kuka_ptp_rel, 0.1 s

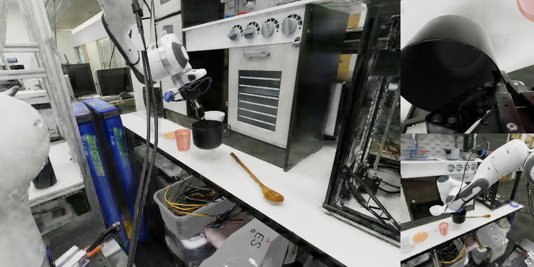R joints 34 25 -12 -107 -22 136 71, 641 200 138, 26 -27 -93, 58 81 -8, 4. Camera 63 -335 384, 67 65 -35, 69 -73 -3

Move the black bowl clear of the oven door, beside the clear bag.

PTP_REL {A1 0.03, A2 0.05, A3 -0.02, A4 0.07, A5 0.04, A6 -0.05, A7 -0.03}
GRIP(0.5)
